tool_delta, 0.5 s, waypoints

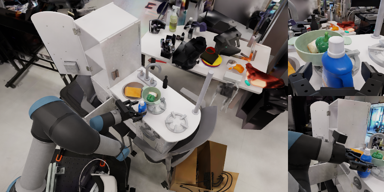R -25 960 605, 78 31 54, 57 0 -82, 76. Camera 1304, -1 81 58, 100 1 0

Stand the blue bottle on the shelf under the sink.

R501500510500500500500
